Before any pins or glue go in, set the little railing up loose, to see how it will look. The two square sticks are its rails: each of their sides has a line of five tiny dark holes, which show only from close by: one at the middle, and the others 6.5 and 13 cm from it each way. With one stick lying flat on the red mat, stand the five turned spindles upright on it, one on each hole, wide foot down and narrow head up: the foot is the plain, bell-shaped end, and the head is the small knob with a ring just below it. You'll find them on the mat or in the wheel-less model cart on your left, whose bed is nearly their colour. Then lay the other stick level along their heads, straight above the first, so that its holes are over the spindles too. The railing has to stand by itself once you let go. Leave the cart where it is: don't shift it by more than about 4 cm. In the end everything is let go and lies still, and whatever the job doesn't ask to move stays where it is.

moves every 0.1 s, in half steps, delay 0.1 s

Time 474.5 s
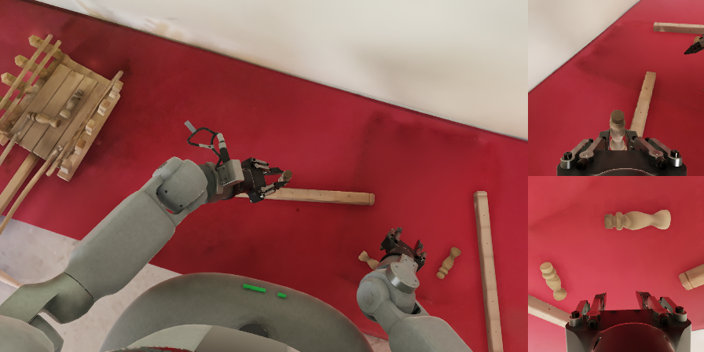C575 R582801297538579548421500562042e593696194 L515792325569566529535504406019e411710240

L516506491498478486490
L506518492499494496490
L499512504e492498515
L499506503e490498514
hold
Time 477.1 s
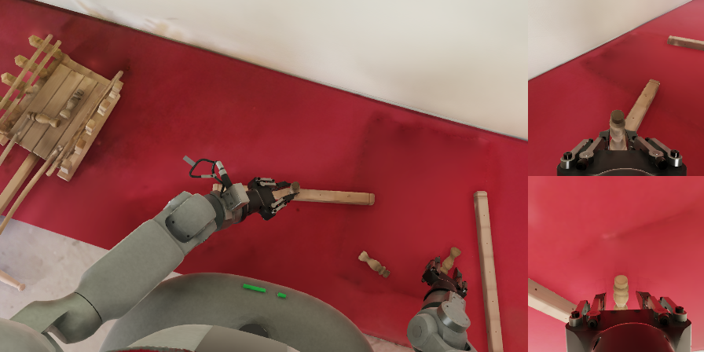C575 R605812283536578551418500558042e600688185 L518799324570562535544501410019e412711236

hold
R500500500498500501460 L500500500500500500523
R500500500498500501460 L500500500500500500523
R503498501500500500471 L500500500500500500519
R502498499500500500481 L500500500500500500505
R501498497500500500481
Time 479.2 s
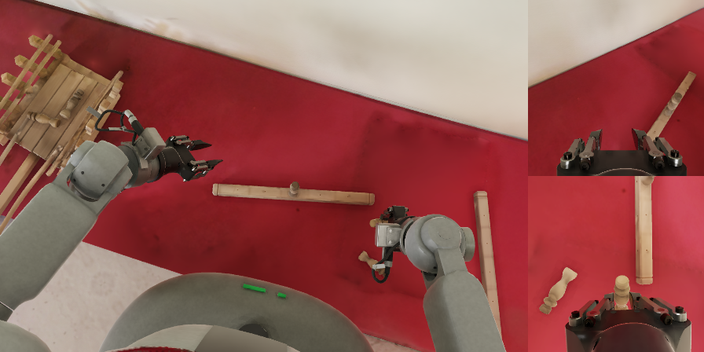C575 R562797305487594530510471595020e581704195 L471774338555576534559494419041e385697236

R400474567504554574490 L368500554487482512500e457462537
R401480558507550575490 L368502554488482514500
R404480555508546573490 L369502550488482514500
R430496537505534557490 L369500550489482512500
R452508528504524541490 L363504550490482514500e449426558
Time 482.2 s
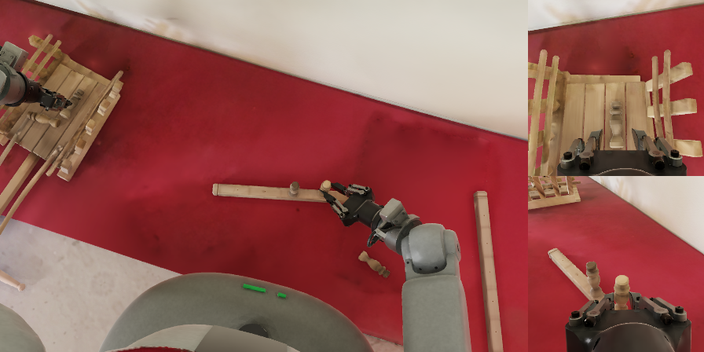C575 R533794324444561556570498572020e564712200 L386790374515595528588500453041e376674275

R495522497502498499490 L500550513
R496516499e513496507 L497544511
R497514499e514496504 L496536508498496501500
R500512494 L494524506
R501508496 L495516504
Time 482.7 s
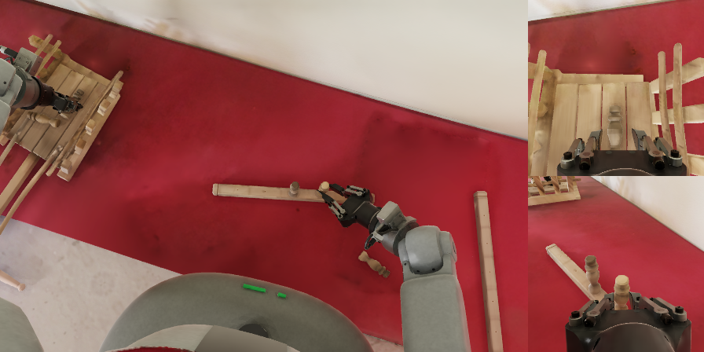C575 R532797324444561556569497572020e565712201 L387800377515595527588499453041e384679280

R499504498 L494508502
hold
hold
hold
hold
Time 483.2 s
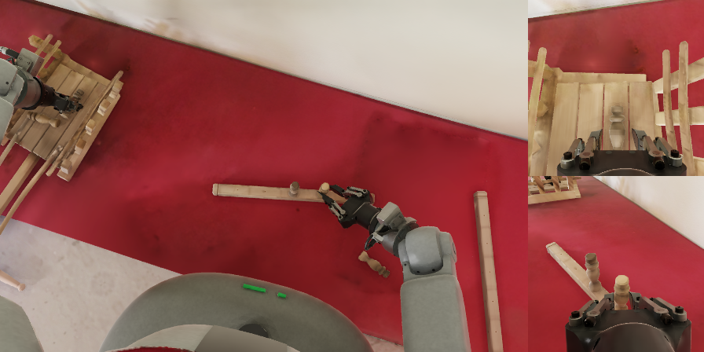C575 R532798323444561556569498572020e565712201 L386801377515595527589500454041e386680282

R500502500500500500523 L500500500501500502460
R500500500500500500523 L500500500501500502460
R500500500500500500519 L499498498500500500471
R498500501500500500506 L497498499500500500481
L498498501500500500481
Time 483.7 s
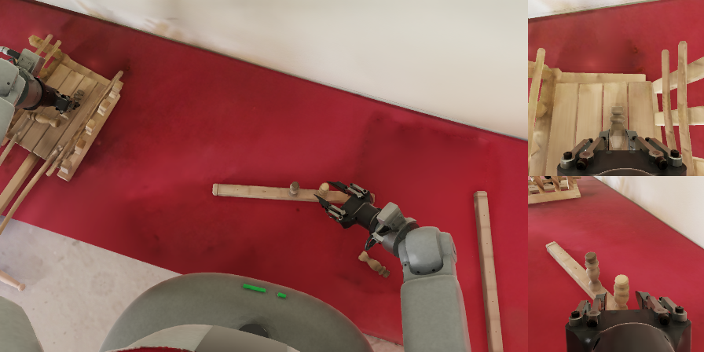C575 R532798323444561556569498572041e565712201 L386801377514595527589500454020e386680281

L500500500500500500481
hold
R501488497 L500490500
R505478494 L500482500
R517450482501498497500 L501442502
R531426473505494494500 L504408501
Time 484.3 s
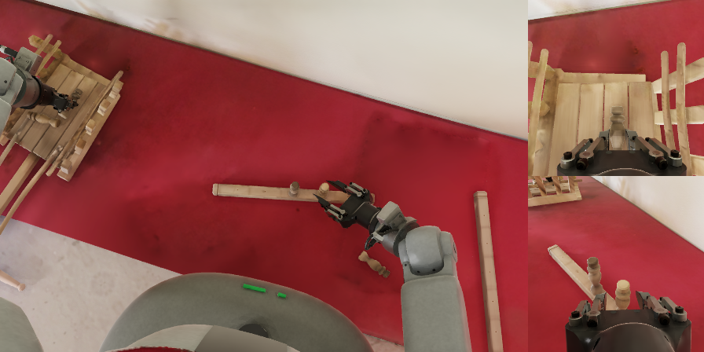C575 R532793322443561555569498573042e567711198 L386797376514595526589500454020e380676276

R540438467521478479500 L530374488518502497490
R544464461531464465500 L561362468531502492490
R545498448538452454500 L602386432550490484490
R544512446545442448500 L632404421569476474490e425430360
R544522440544440446500 L644452385559448467490e470498358
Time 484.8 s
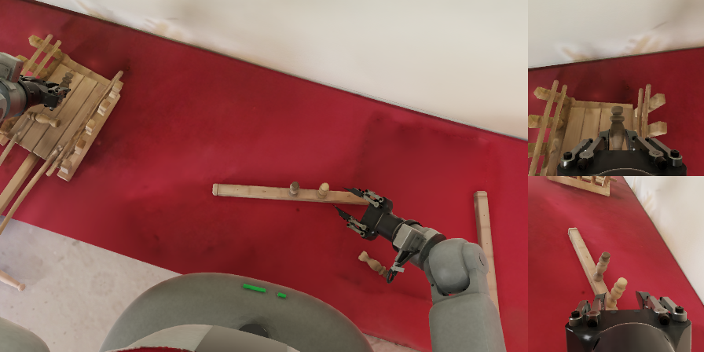C575 R542785313444562555533456584042e579704188 L398768369516578560594506466020e364670251

R543520443545438448500 L644476377544428459490e531588352
R541520443543438449500 L649506382518418457490
R545520442543438449500 L633526395498412461490
R542520441543438451500e574438496 L634548412479416467490
R542520441543436451500e579432504 L634584405461420468490
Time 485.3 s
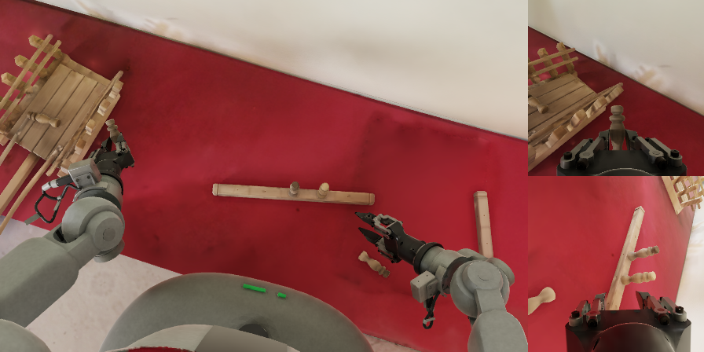C575 R551789302445565552467426558042e592695184 L425771342486568572592483534020e379690225

R547524437541434451500 L617596419450428474490e706610515
R547524437541436451500 L604610423441436479490e689576547
R548522441541436451500 L561612454452454486490
R545520442542434453500 L528612476464470492490
R546520446542434455500 L498606482479484500490
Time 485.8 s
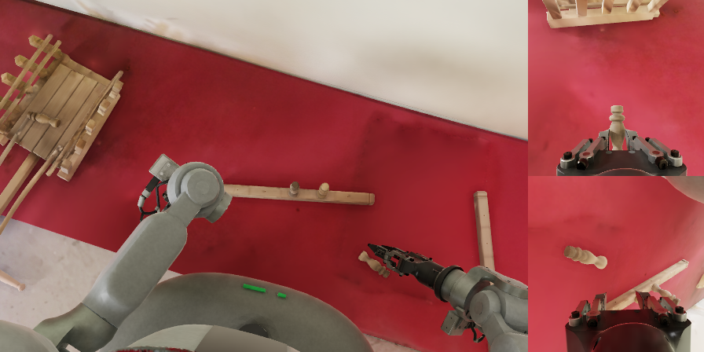C575 R562793288445569547418446483042e607681185 L450799324473594521555497584020e421713231

R547520441542434455500 L500592492492496500490e502500541
R546518446541436456500 L495560491e479496534
R545518448539436458500 L489530499
R527520466530452470500 L501510502
R515524481521468479500 L502504499
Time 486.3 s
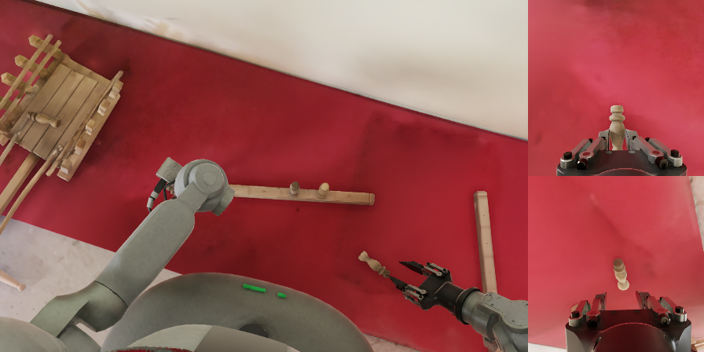C575 R571797277446572543430490429042e612674186 L450812323472595517553500585020e423713238

R499522498511484488500 Le477494522
R492520507503496497500e501506525 Le472494525
R494512506e505500522 L495500504
R499508496 L501502497
R501504496 L501502497
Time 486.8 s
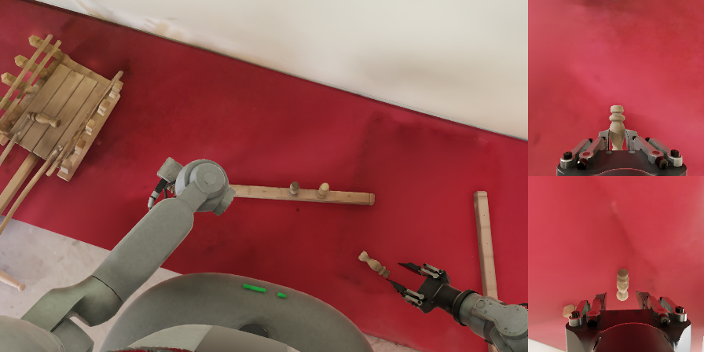C575 R571801277446573542439500421042e612675189 L450812324472594517553500585020e420713241

hold
hold
hold
hold
hold
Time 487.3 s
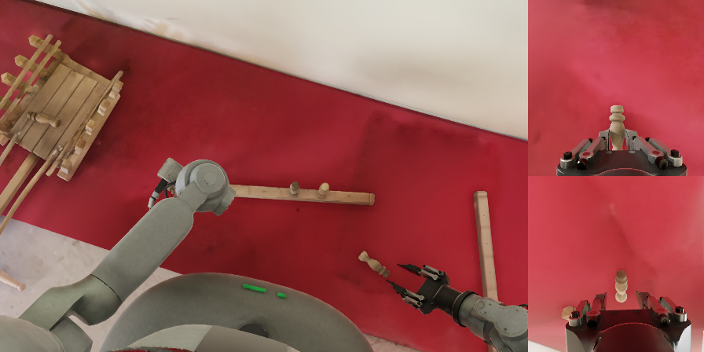C575 R571801276446573542438500421042e612675189 L450812323472595517553500585020e420713241

hold
L500500500500500500522
L500500500500500500522
L500500500500500500518
L500500500500500500506
hold
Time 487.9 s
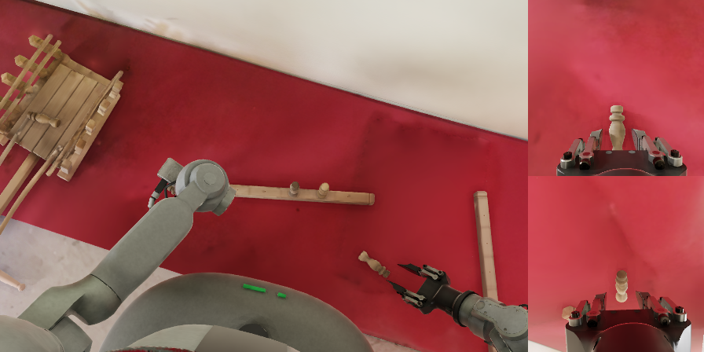C575 R571801277446573542438500421042e612674189 L450812323472595517553500585041e420713241

hold
hold
L499494498
L499486498
L502482499494500489500
L504482501487500479500e462490514
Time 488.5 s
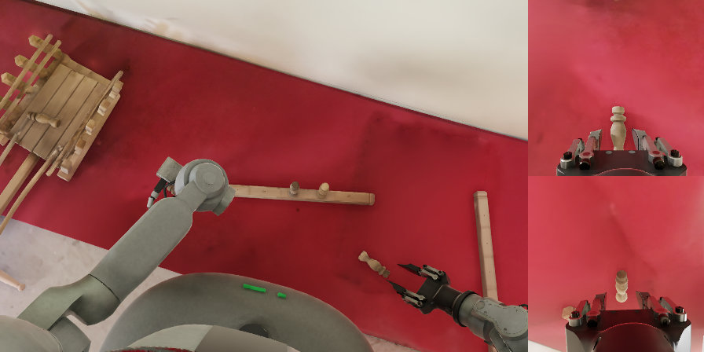C575 R571801277446573542438500421042e612674189 L451811322476596515553501585041e417712242

L495486506478498463500e449484524
L499492509472500450500
L493494513471498446500
L494498506467498448500
L489502504469498453500
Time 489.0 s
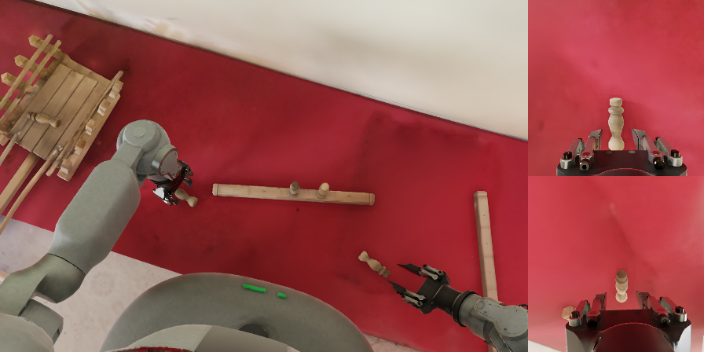C575 R571801277446573542438500421042e612674189 L453808322515598491554500584041e409709248

L488506502472498458500
L489518497482498476500e482478556
L489526497491496490500e478478543
L492522494
L498516494
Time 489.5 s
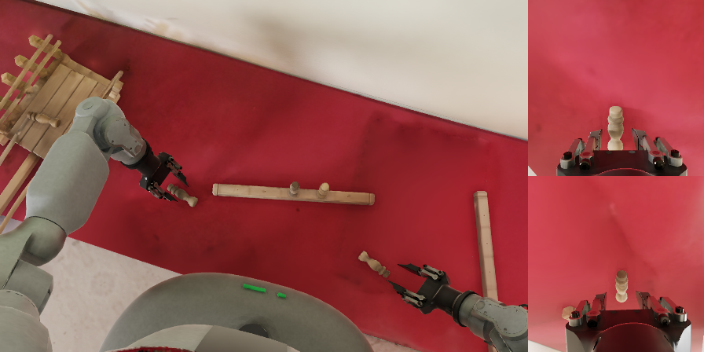C575 R571801277446573542438500421042e612674189 L451811323539589476553500585041e406704261

L502508499
L504502499e492494509
L504500499e492494507
hold
hold
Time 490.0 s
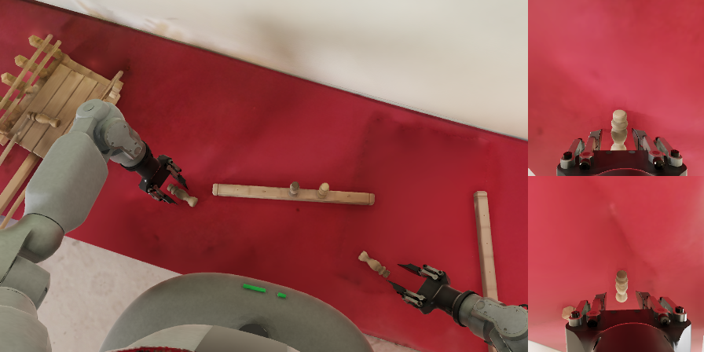C575 R571801277446573542438500421042e612674189 L451812322539589475553501585041e406703262

hold
L505500503
L505500503
hold
hold
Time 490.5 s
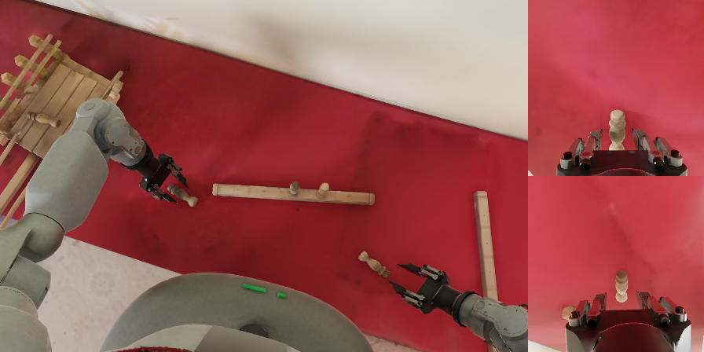C575 R571801277446573542438500421042e612674189 L451812323539589476553500585041e406703263

hold
L499500498500502500460
L499500498500500500460
L500500500500500500471
L498500501500500500481
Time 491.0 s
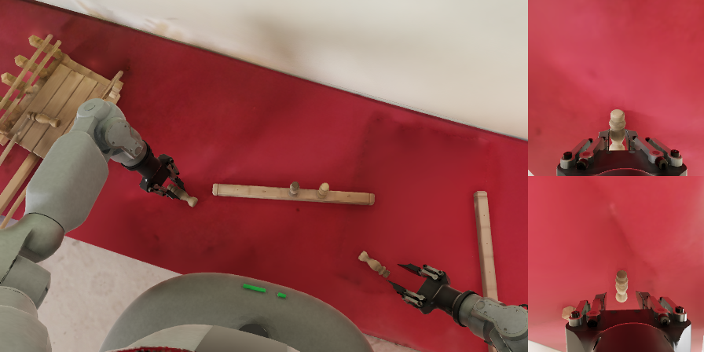C575 R571801277446573542438500421042e612674189 L451812323539589475553500585020e405703262

L500500500500500500481
L500500500500500500481
L500490500
L500478500
L507468502506508494490
L516464503513516489490e455482491
L537470503531532480490e443478484
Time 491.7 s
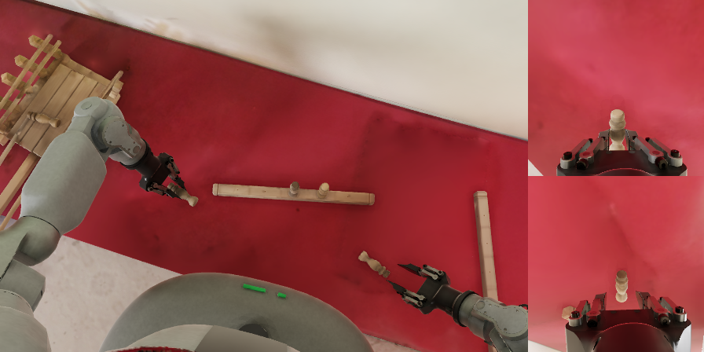C575 R571801277446573542438500421042e612674189 L453808322541588476556496583020e402702261

L549478501546548473490
L562480491554556471490
L564476497558556471490
L557476488566562477490e423422543
L569478478572566475490e455452516
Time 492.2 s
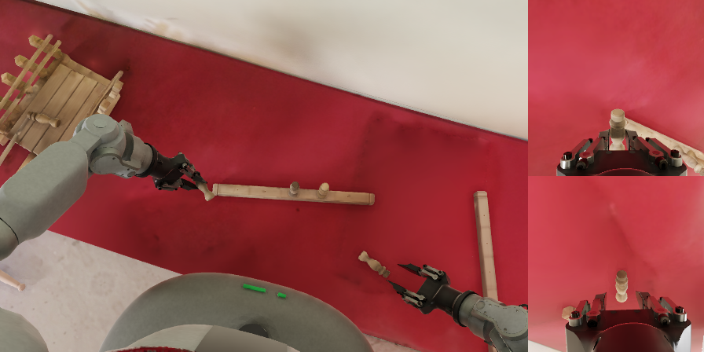C575 R571801277446573542438500421042e612674189 L467801327556583499577448536020e385691263

L577474478572564477490
L574472487574558483490
L570474489574548487490
L566478490572544490490
L566478490574542496490
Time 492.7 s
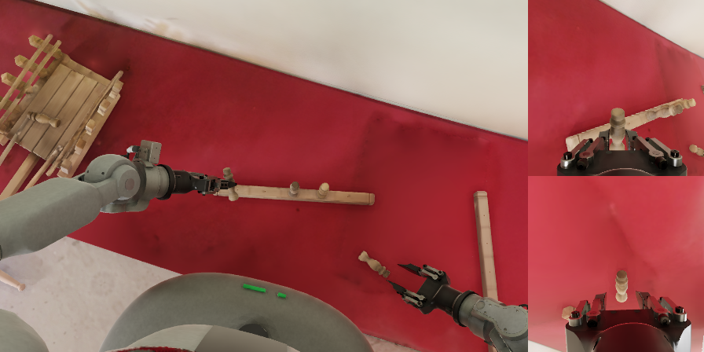C575 R571801277446573542438500421042e612674189 L483796326570569518570440461020e380686264

L567478494577540499490
L568476489576536501490
L561480493575530504490
L547492496556522503490
L530508495539514503490
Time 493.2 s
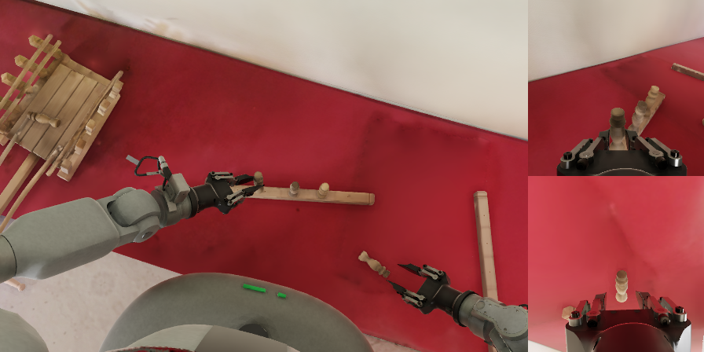C575 R571801277446573542438500421042e612674189 L499790325578551536548487413020e383690263

L509516503522506504490e519520488
L502522499505502503490e515516489
L496512501
L497504503
hold
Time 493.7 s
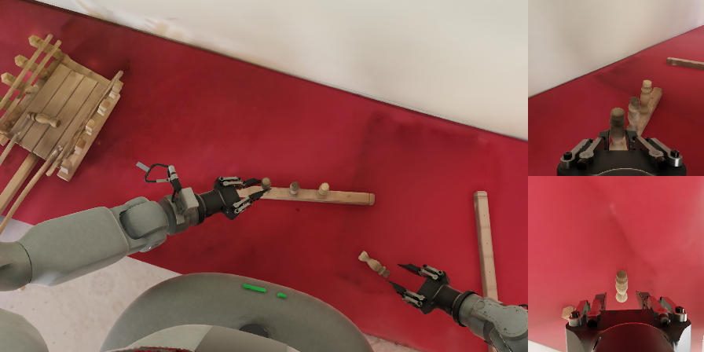C575 R571801277446573542438500421042e612675189 L502793325579547538544499410020e387694262

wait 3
R490512507 L501506502
R479526513 L500514500
R467534517 L498520501
R466538519e487526538 L498520501
R472534517e492520540 L500516500499500503490
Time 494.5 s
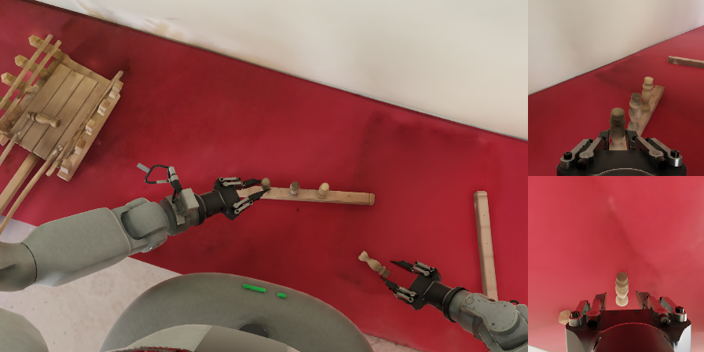C575 R567806280447573543438500422042e609679191 L502795325579547539544499410020e389695261

R475530508 L499514498
R482524502 L500508500
R487514506 L499508498
R495506504e501500516
Re504496513
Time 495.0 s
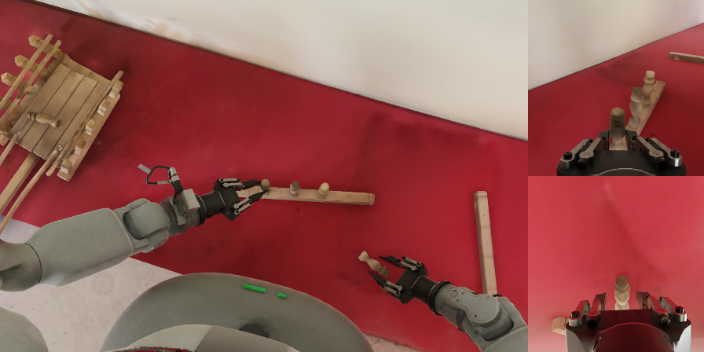C575 R562811283446573543438500422042e607682197 L501798325579548539544499410020e390696262

R499502496
R501502496
hold
hold
R502502499500500500460 L500500500500500500522
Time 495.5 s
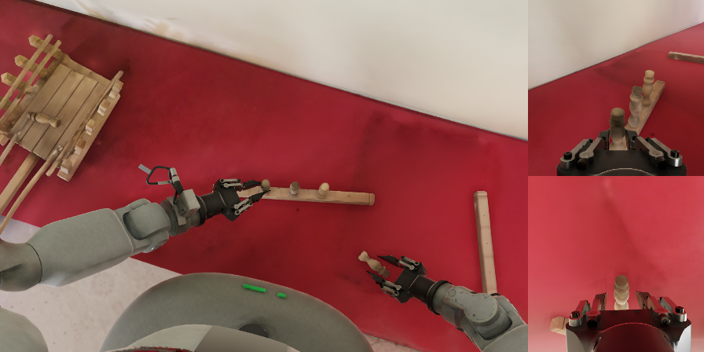C575 R562811282446573542438500421042e608682199 L501798325579548539544499410020e390696262

R502502499500500500460 L500500500500500500522
R500500500500500500471 L500500500500500500518
R498500501500500500481 L500500500500500500505
R498500501500500500481
R498500501500500500481
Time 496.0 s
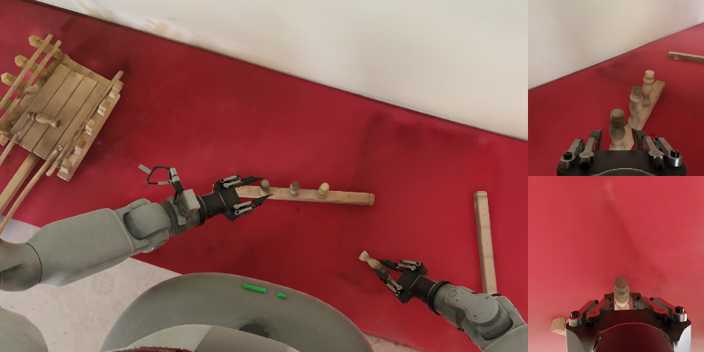C575 R563812282446573542438500421020e608682198 L501798325579548539544499410040e390695262

hold
R498488501 L497490499
R500478500 L497480499
R500470506493510504490 L482442497
R500466513488520510490 L473410494498498501500
R491468526477540522490e508488498 L441392506485490500500
R491480532465560530490e501500496 L420390513471482501500
